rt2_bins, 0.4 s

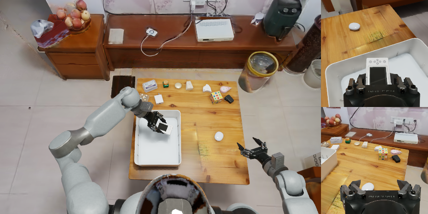R 387 -387 209, 76 31 -57, 37 -93 -1, 86. L 455 22 127, -16 -61 -78, -96 29 -3, 55. Camera 6 26 1298, 44 2 -90, 7 -100 1

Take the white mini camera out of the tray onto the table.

0 128 128 128 128 128 128 37 118 107 140 139 84 85 181
